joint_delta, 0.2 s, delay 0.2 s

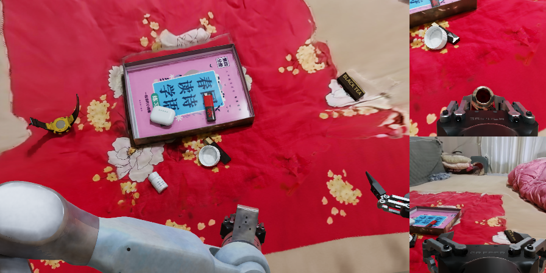R joints -97 63 71 134 39 -35 -25, 415 -327 197, 92 27 -29, 28 -96 -1, 103. L joints 143 71 -91 -123 -140 -11 -66, 375 -42 26, 46 -17 -87, -32 -95 2, 39. Camera 184 75 1030, 37 -5 -93, -13 -99 0

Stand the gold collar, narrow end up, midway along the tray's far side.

L495500495496494501496485
